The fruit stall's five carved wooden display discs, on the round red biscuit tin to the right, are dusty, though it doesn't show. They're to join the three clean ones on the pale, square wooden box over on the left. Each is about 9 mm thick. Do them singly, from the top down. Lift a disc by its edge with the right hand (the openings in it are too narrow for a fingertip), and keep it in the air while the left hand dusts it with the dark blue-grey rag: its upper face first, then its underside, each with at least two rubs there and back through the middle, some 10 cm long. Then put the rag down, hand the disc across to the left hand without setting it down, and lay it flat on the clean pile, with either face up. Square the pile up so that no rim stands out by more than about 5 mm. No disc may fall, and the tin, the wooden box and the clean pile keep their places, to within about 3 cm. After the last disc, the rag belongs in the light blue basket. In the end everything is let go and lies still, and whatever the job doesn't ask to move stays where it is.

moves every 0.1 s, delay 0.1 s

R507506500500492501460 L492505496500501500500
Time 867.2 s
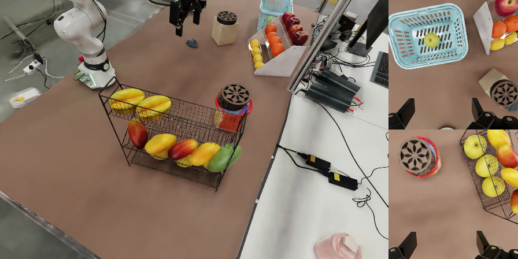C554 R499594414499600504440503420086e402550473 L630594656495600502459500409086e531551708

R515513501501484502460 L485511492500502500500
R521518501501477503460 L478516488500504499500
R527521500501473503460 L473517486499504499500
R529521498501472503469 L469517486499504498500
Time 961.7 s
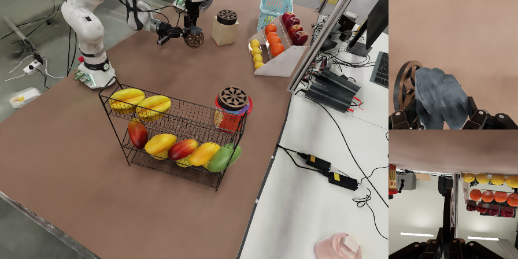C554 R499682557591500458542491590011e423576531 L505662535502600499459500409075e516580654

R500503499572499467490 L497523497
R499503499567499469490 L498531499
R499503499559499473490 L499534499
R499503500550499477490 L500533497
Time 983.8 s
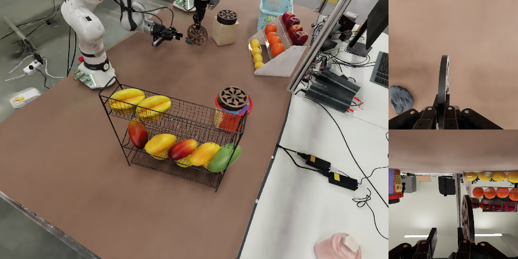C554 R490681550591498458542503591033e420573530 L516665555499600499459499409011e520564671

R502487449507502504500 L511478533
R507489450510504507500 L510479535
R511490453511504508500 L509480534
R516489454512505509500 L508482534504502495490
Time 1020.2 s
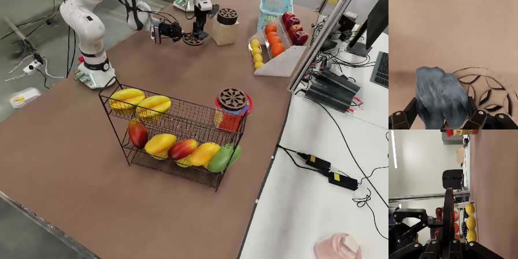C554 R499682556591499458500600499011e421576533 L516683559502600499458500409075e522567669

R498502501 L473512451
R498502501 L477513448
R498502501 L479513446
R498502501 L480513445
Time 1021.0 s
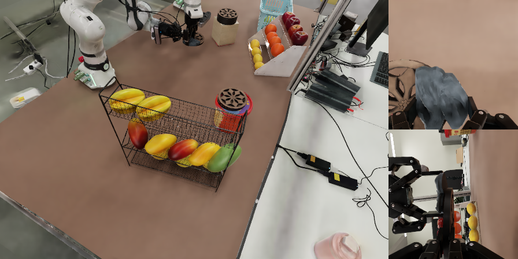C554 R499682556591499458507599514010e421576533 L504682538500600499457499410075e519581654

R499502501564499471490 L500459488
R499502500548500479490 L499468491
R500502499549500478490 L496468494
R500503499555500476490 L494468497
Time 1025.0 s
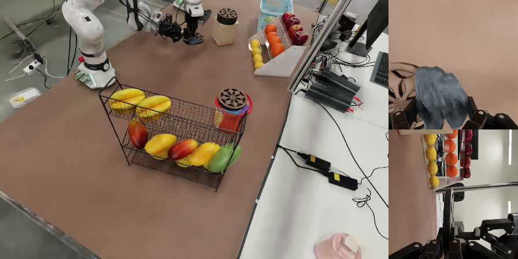C554 R499682557591500459501400500010e424577531 L504680536500600500459500409075e518583652

L507526517
L513516530
R501497500 L519510542
R501494500 L524507554
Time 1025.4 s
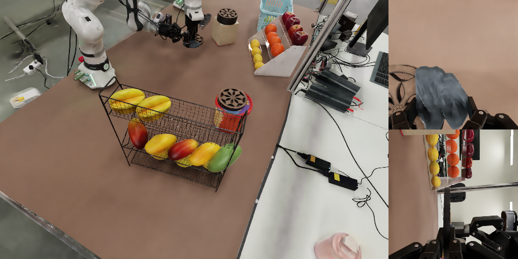C554 R498684557591502460502400500011e424577531 L506685539500600498459498409075e519581655

R502494500 L525507561
R502494500 L523507564502502500490
R502494500 L520507565502502500490
R501494500 L518507566502502500490
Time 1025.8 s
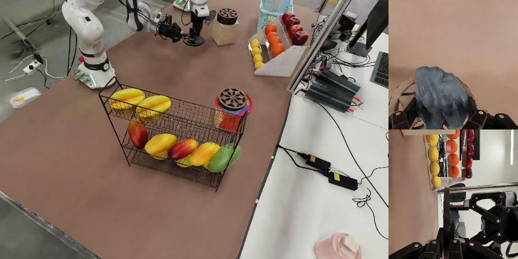C554 R498683557591502460502400500011e424577531 L514685551500600498460498408075e522572663

R501495500 L517507566502502500490
R501495500 L512507556502503500490
R501496500 L500508529502503500490
R501497500 L488508502502502500490
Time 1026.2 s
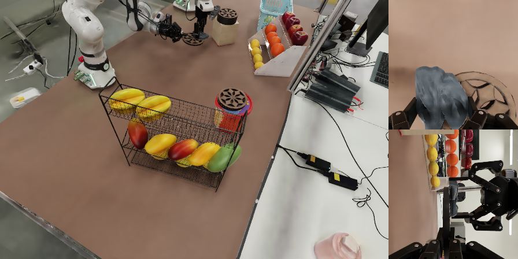C554 R499682557591501459501400500011e424577531 L520684563500600498460498408075e522565670

L478510481503502500490
L472511467503502500490
L469513457503502500490
R499502502 L471515451503501500490
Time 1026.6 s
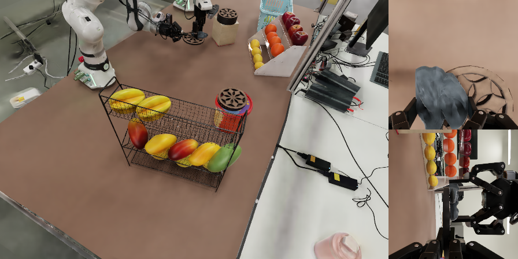C554 R499682557591500459500400501011e424577531 L515683559500600497459497409075e521565669

R499502502 L475516448503500499490
R499502502 L478516447503500499490
R499502502 L479516446503500499490
R499502503 L483517454503499499490
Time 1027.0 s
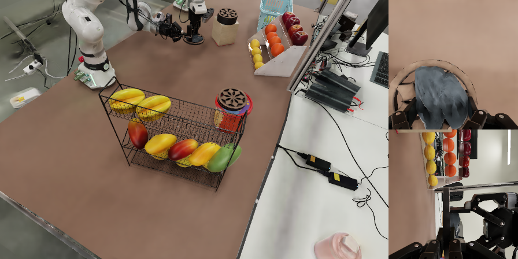C554 R499681557591499459500400501011e424577531 L507682545499600497458497409075e520574660

R499502503 L495517480503499499490
R499502503 L507517506503499498490
R500501502 L518516527503499498490
L524514541503499498490
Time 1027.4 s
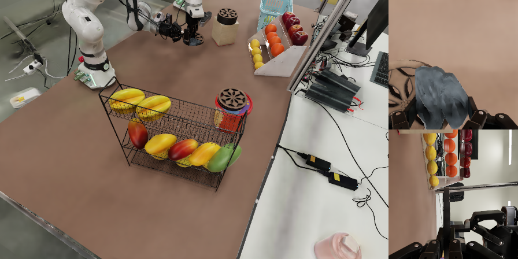C554 R499682558591501459501400500011e424577531 L505683541498600498458498409075e519577657

L528512551502499498490
R499499497 L527512559
R500499495 L524511564
R500498495 L521511566503502500490
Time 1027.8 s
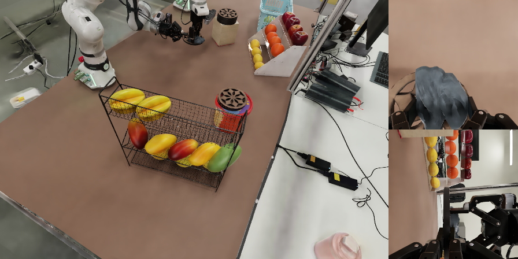C554 R499682559592501460501400500011e424577531 L514684551500600498460498408075e521571663

R500498495 L519511567503502500490
R500499495 L513510557502502500490
R500499495 L500510529502502500490
R500499496 L487510503502502500490
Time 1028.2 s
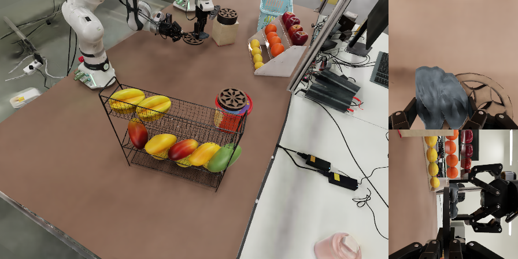C554 R499682558591501460501400500011e424577531 L520684563500600498461498408075e522565670

R500500497 L477511482503503500490
L472513468503502501490
L470514458503502500490
R500502503 L472515452504501500490
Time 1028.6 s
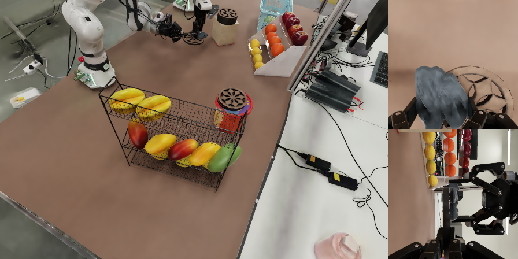C554 R499682556591499459500400502011e424577531 L514683558499600497459497409075e521566668

R500502504 L475515449504500499490
R500502504 L477516447503500499490
R500502504 L479516446503500498490
R500502505 L484516454503499498490
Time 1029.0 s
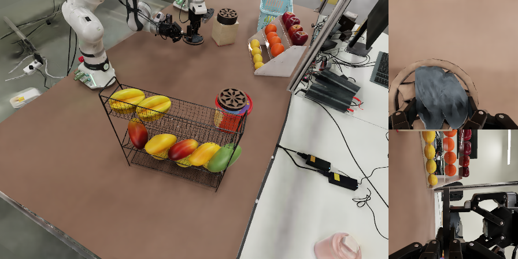C554 R499682556591499459500400501011e424577531 L507682545499600498458497409075e519574660

R500502505 L495516481503499498490
R500502504 L508516507503499498490
R501500503 L518515527502499498490
R501499502 L524513541502499498490
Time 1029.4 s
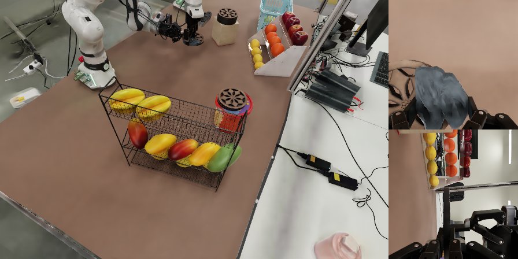C554 R499682557591501459501400499011e424577531 L505684541499600498458498409075e519577657

L527511551
R500498497 L527511559
R500498496 L524511563
R500498496 L520510566503502500490
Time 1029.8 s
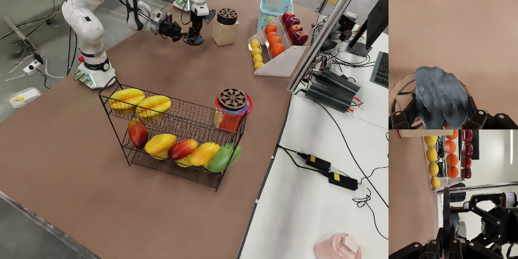C554 R499683558591502459501400499011e424577531 L514684551500600498460498408075e521571663

R500498496 L518510567503502500490
R500498496 L513510557502502500490
R501498497 L502506557
R501498497 L493503559502502500490
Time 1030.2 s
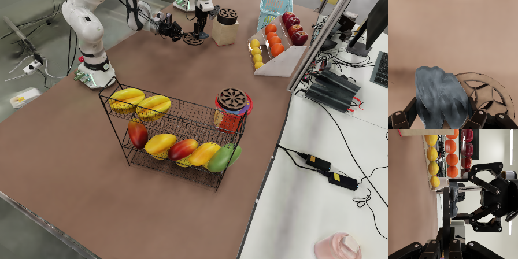C554 R499682558591501459501400500011e424577531 L520684564500600498460498408075e521563672

R501499498 L487501559503502500490
L484501562503502500490
L483501563503503500490
R501502501 L484502560502503500490
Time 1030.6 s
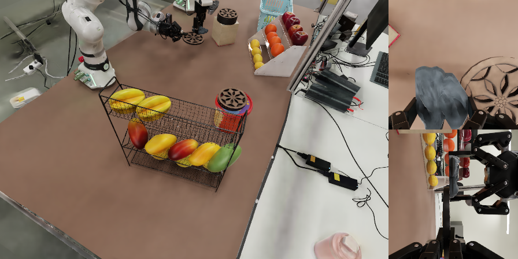C554 R499681557591499459500400501011e424576531 L516682576500600499460499408075e518557681

R501503501 L485511558
R500505502 L485518556
R498510503501499503490 L487519547
R497513503501499504490 L489526537
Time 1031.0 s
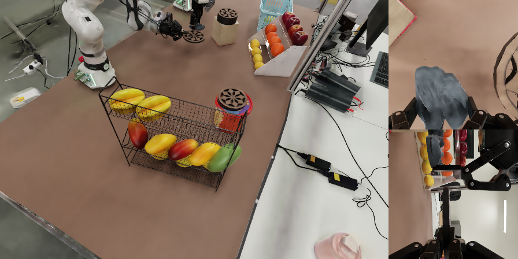C554 R500679557591497458498400501011e424576531 L512687592500600501460500408075e514553688

R497513503501499504490 L490532528
R498511503501499503490 L491534521
R499508502 L492539515
R499505502 L492544510
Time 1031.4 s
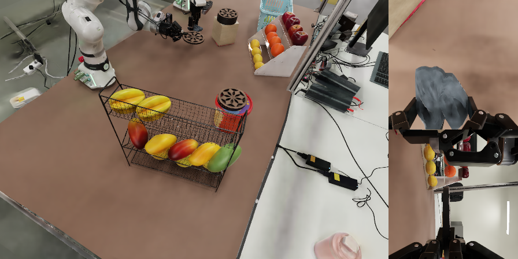C554 R499681557591500459500400501011e424576531 L510696600499600500459500409075e514553688

R500503501 L493545506
R500502501 L493544504
L492538502
L492532500
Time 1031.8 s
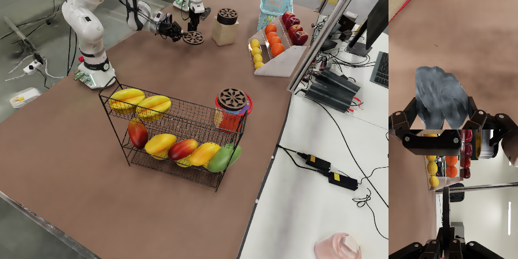C554 R499682557591501460501400501011e424576531 L509708603500600500459500409075e517556682

L492525499
L493520498
L494516498
L495514497
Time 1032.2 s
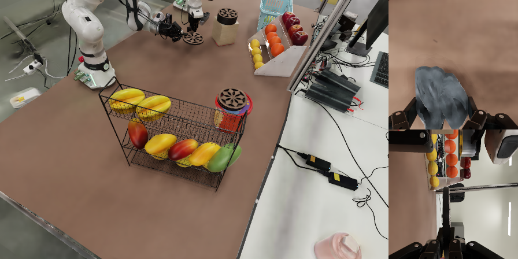C554 R499682557592501460501400501011e424576531 L508714604499600500459500409075e519559677

L495513497
L495513496
L495513496
L495511495
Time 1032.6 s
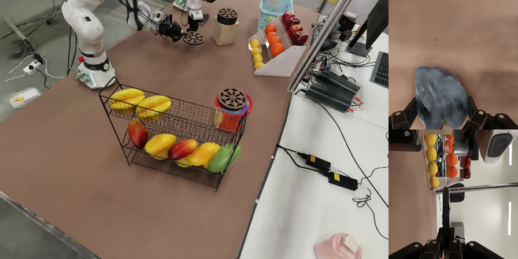C554 R499682558591501460501400500011e424576531 L508717604499600500459500409075e519561675

L495508495500501499514
L496506494500501499512
L496505494500501499512
L496505494500501499507
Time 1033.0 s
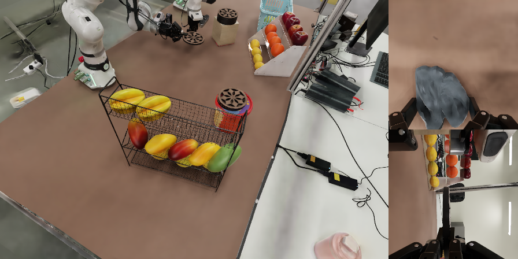C554 R499682558591501459501400500011e424576531 L508718605499600500459500409087e519561674

L496504493
L496504494
L497503495
L499502497
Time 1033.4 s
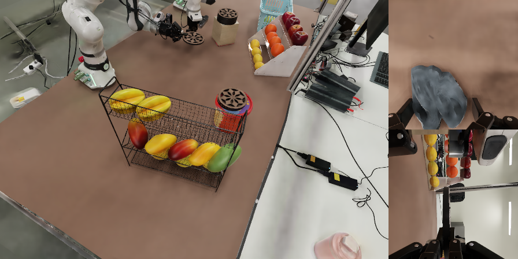C554 R499682558591501459501400500011e424576531 L507719603500600500459500409086e519562673

hold
hold
L501499501
L501498502
